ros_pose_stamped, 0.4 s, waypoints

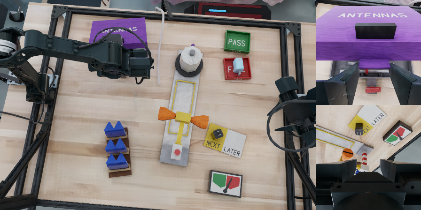R -81 -287 241, -24 52 -82, -91 -42 0, 41. L 140 189 112, 61 10 -79, 17 -99 0, 40. Camera -258 27 964, 26 2 -97, 8 -100 0
right_pose: {position: {x: -0.0811, y: -0.2874, z: 0.2406}, orientation: {x: -0.804, y: 0.514, z: 0.254, w: 0.161}}
right_gripper: {position: 0.0415}
left_pose: {position: {x: 0.1397, y: 0.1895, z: 0.1125}, orientation: {x: -0.942, y: -0.078, z: -0.325, w: 0.028}}
left_gripper: {position: 0.0399}

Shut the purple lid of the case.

right_pose: {position: {x: -0.0817, y: -0.2880, z: 0.2401}, orientation: {x: -0.804, y: 0.513, z: 0.255, w: 0.158}}
right_gripper: {position: 0.0420}
left_pose: {position: {x: 0.1298, y: 0.1875, z: 0.0893}, orientation: {x: -0.942, y: -0.081, z: -0.325, w: 0.029}}
left_gripper: {position: 0.0336}
